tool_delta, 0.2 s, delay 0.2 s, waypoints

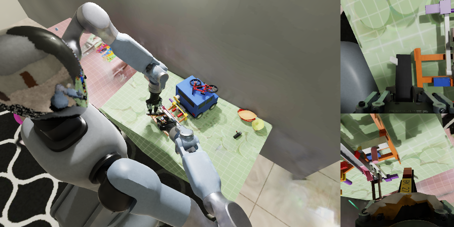R -52 939 580, -43 50 75, -90 -19 -39, 39. L -102 986 643, -14 98 -17, 83 21 52, 27. Camera 1122, 0 84 55, 100 0 0

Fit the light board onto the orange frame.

R500500500500500502501 L497505494500506512473
